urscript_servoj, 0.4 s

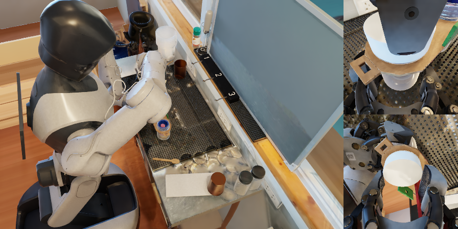R joints 47 -92 -30 -92 51 22 66, 325 50 112, -1 -1 -100, 77 -64 0, 59. L joints 3 -38 48 -129 14 39 42, 330 47 43, 70 -70 -13, -71 -71 0, 63. Camera 106 -749 1082, 22 58 -78, 93 -36 0
servoj([0.8233, -1.6019, -0.5187, -1.5983, 0.8964, 0.3871, 1.1479]) # right
rq_move(130) # right
servoj([0.0500, -0.6547, 0.8318, -2.2497, 0.2487, 0.6811, 0.7360]) # left
rq_move(122) # left

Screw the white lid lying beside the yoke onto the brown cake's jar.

servoj([0.8255, -1.6028, -0.5184, -1.6056, 0.8975, 0.3920, 1.1387]) # right
rq_move(99) # right
servoj([0.0500, -0.6536, 0.8308, -2.2489, 0.2487, 0.6812, 0.7360]) # left
rq_move(207) # left
